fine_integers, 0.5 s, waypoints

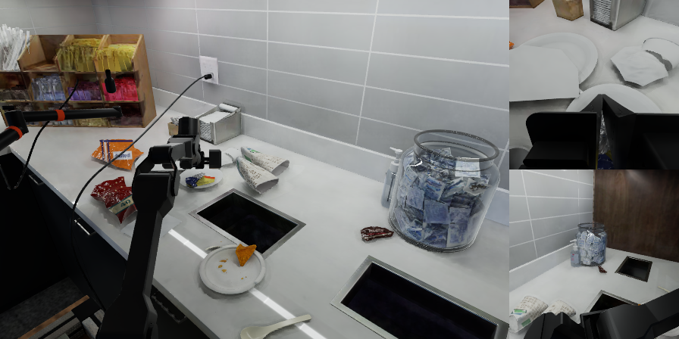R 480 501 54, 52 61 -60, 75 -66 -3, 0. Camera -63 -350 567, 61 63 -48, 71 -70 -1
47989,50111,5439,-22930,-10094,-11268,0

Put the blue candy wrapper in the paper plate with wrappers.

45330,47622,6035,-23944,-10398,-10177,2775
